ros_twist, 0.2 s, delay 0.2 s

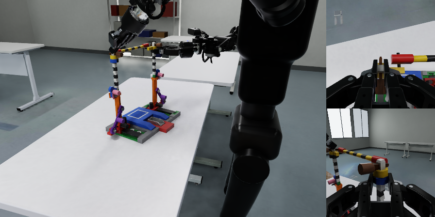R 447 -52 290, 82 57 0, 57 -82 0, 30. L 497 198 331, 70 -13 -70, -18 -98 0, 12. Camera 28 912 470, 34 -85 -40, -93 -37 0

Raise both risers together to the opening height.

right_twist: {linear: {x: -0.001, y: 0.000, z: -0.006}, angular: {x: -0.01, y: 0.02, z: 0.00}}
right_gripper: {position: 0.045}
left_twist: {linear: {x: -0.002, y: -0.001, z: -0.004}, angular: {x: 0.00, y: 0.00, z: 0.00}}
left_gripper: {position: 0.027}
